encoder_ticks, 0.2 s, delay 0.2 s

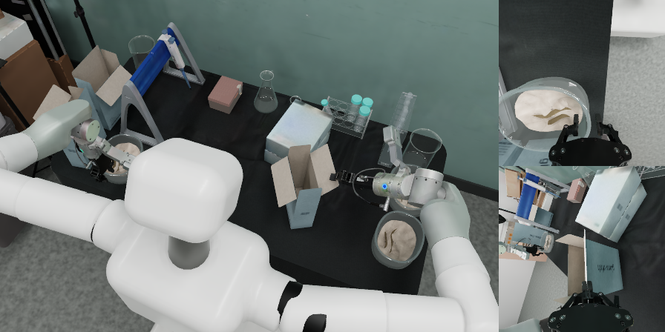R joints 95 71 -109 -95 115 48 25, 429 -170 224, 17 80 -57, 38 -59 -71, 1. L joints -80 99 109 -106 0 10 -60, 262 483 53, 6 1 -100, -100 -5 -6, 30. Camera -250 -233 1255, 50 23 -83, 42 -91 0
3129,2852,804,971,3358,2599,2335,1,1134,3171,3291,844,2048,2157,1361,30

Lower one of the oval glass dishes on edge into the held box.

3129,2852,804,971,3358,2599,2335,0,1135,3167,3293,848,2047,2159,1363,0
